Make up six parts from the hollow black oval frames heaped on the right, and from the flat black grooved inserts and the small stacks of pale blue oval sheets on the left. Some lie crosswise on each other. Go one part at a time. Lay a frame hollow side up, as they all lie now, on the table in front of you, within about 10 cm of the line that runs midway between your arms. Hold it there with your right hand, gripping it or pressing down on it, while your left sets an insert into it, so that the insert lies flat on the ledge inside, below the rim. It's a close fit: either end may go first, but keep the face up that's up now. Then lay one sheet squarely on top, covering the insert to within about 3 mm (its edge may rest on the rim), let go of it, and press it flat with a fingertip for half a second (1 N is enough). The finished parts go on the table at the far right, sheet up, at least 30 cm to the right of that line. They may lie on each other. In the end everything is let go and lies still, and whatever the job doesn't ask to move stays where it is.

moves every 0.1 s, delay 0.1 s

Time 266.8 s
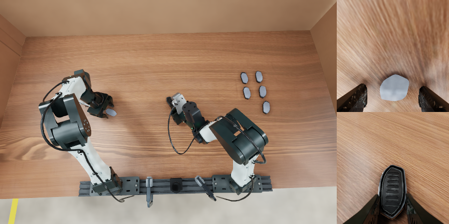C571 R494725334446553565577501564030 L420724324528595489537500593042

R501503498 L500501499499500500487
R501503498
R501503498
R501503498
R501503498 L500500499500500500506
R501503498
R501503498
R501503498
R501503498
R501503498
R501503498
R501503498
R501503498 L500489500502500501500
R501503498 L500478501504499502500
R501503498 L510472504504501501500
R501503498 L521467506504504501500
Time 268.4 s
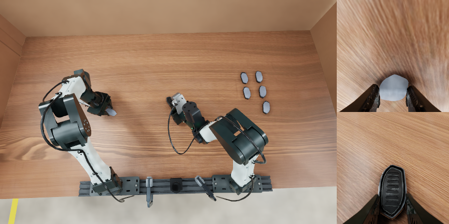C571 R494726334446553565577501564030 L420723324527596489537500593025

R501503498 L544470515505510501500
R501503498 L562474524507514501500
R501503498 L573477527508517500500
R501503498 L575479526507516499500
R501503498 L574483526506516499500
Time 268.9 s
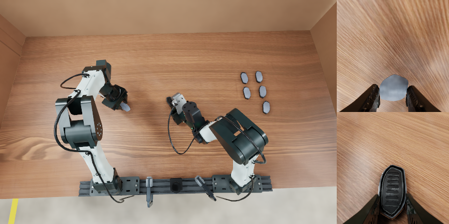C571 R494726334446553565577501564030 L440717330523597488556497583025

R501503498 L575489524505516498500
R501503498 L576497521502515498500
R501503498 L576498519501514498500
R501503498 L567499518501510497500
R501503498 L558500515501506497500
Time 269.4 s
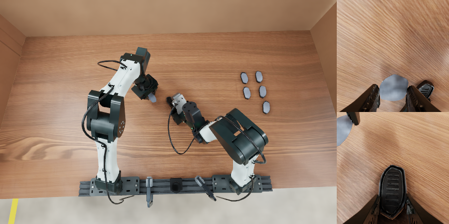C571 R494726334446553565577501564030 L472715341520597488576493565025

R501503498 L543505502498504498500
R501503498 L532510492495503500500
R501503498 L522511488493502500500
R501503498 L516511491494502500500
R501503498 L511505495496500500500
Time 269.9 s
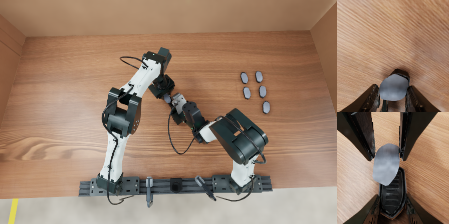C571 R494726334446553565577501564030 L486719341517597483582496558025

R501503498 L508500498
R501503498 L506497500
R501503498 L505496500
R501503498 L505497499
R501503498 L505497499
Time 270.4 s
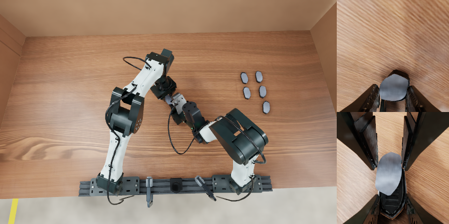C571 R494726334446553565577501564030 L488721340516597481582498557025

R501502498 L505498499
R501503498 L504499499
R501502498 L502500499
R501503498
R501503498
